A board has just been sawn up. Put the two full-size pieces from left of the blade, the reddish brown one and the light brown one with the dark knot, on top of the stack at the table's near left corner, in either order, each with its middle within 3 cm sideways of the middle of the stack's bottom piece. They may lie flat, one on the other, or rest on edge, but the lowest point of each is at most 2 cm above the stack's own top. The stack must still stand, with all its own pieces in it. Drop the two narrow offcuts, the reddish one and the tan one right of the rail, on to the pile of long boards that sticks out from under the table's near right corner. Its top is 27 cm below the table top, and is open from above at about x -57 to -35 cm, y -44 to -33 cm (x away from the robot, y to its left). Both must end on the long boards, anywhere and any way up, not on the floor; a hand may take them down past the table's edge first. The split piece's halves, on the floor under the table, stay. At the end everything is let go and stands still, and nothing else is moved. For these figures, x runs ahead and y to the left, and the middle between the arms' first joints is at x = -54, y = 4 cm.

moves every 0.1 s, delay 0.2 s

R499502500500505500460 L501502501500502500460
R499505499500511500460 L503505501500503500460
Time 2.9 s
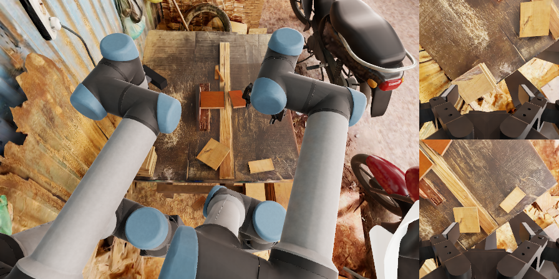C562 R544660359500600501578501437085 L450661354499600500578501437085

R497510498501524499460 L507511502501508499460
R495516496501536499490 L510517503501512499490
R493523494501551498460 L514524505501517498460
R492528493501562498475 L517529506501520498469
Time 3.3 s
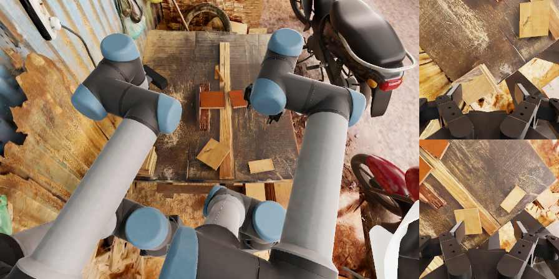C562 R544661359500600502569501428055 L451662355499600501575501434060

R491532492501570497485 L519533506502523498483
R490534491500574497485 L521536507502524498485
R490535490500577497500 L522537507501525497491
R489535490499578497500 L522538507501525497500
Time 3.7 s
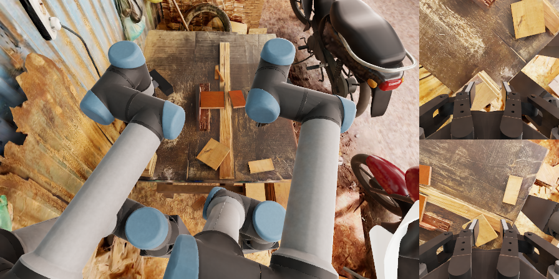C562 R542667358503600502524501403030 L455668356501600503563501422031

R489535490499578497500 L522538506501526497500
R489536490498579497500 L522538506501526497500
R489536490497579497500 L522538506501526497500
R489537490496579497500 L522538506500526497500
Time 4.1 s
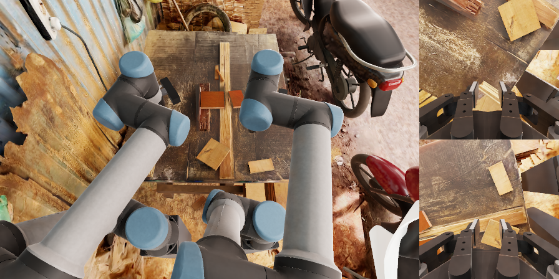C562 R540675356505600499460501408030 L460676359505600504545501411029

R489537490496579498500 L522538506500526497500
R489537490496579498500 L521538506500526497500
R489536490496579499500 L522538506500526497500
R488536490496579500500 L522538506500525497500
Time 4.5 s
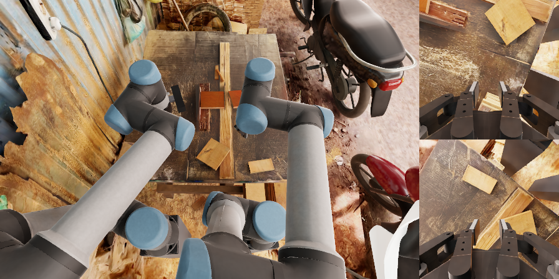C562 R538683354504600493412501453030 L465684361508600503525501403029

R487536490495579501500 L523538506499525497500
R486536490495579501500 L524538506499525496500
R485536490495579502500 L525538506499526496500
R484536490496579502500 L526538506499526496500
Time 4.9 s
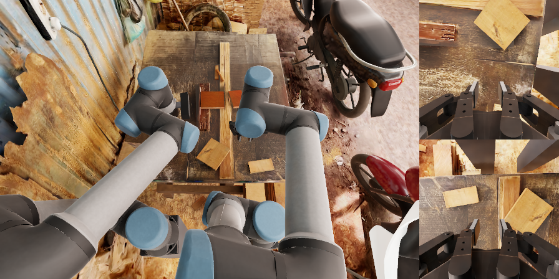C562 R535691352498599489401500517030 L471693363511599501504501400029

R483536490496579503500 L527538505499526497500
R482536490497579503500 L528538505499526497500
R481536490497579504500 L528538505498526497500
R481536491498579504500 L528538505498526497500
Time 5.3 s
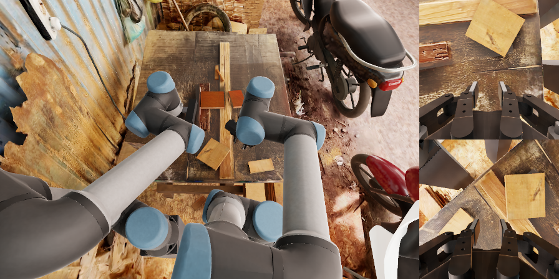C562 R531699350489599491433500574030 L477701365515599498483501402029

R481535491498579504500 L528538505498526497500
R481535491499579504500 L528538505498526497500
R483533491500573504500 L527535505498524497500
R484531492500568504500 L525533505498522497500
